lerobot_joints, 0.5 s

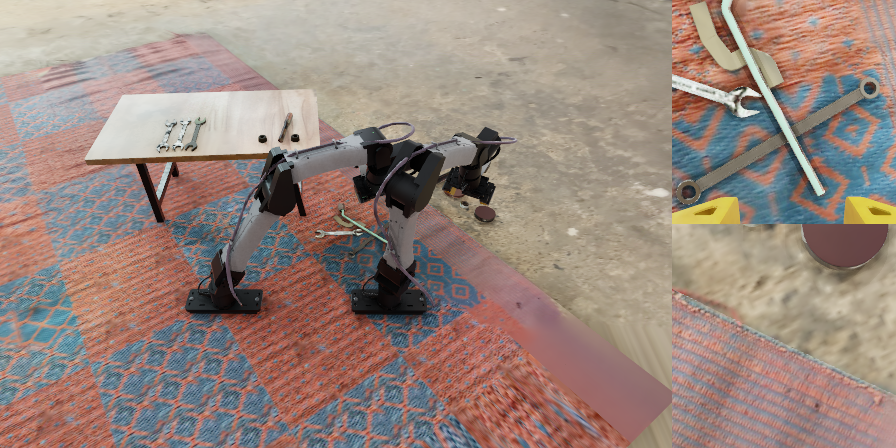R joints -44 89 72 -48 -6 -13, 275 -462 158, 37 -21 -90, -50 -87 0, 78. L joints -69 126 130 -85 -28 -89, 231 -176 198, 50 4 -87, 33 -93 15, 33. Camera -741 -84 990, 73 0 -68, 0 -100 0
{"right_j1.pos": -44.0, "right_j2.pos": 88.9, "right_j3.pos": 71.6, "right_j4.pos": -48.2, "right_j5.pos": -5.6, "right_j6.pos": -12.9, "right_grip.pos": 83, "left_j1.pos": -69.4, "left_j2.pos": 125.9, "left_j3.pos": 129.6, "left_j4.pos": -84.7, "left_j5.pos": -28.2, "left_j6.pos": -88.8, "left_grip.pos": 35}

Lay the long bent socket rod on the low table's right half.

{"right_j1.pos": -44.0, "right_j2.pos": 88.9, "right_j3.pos": 71.6, "right_j4.pos": -48.2, "right_j5.pos": -5.6, "right_j6.pos": -12.9, "right_grip.pos": 84, "left_j1.pos": -66.4, "left_j2.pos": 133.0, "left_j3.pos": 125.1, "left_j4.pos": -77.8, "left_j5.pos": -31.6, "left_j6.pos": -103.4, "left_grip.pos": 24}
